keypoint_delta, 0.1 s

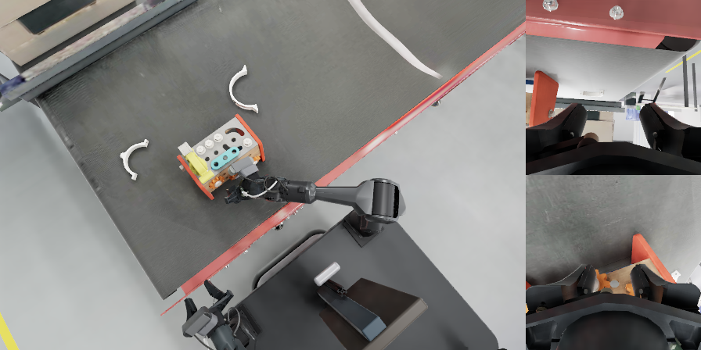R -77 911 175, -52 83 17, -77 -37 -52, 38. L -187 910 -148, -57 49 66, -73 6 -68, 55. Camera 1021, 1 97 23, 100 -1 0

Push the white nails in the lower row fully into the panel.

R517505502547501535523522511 L489496505485485493491497500
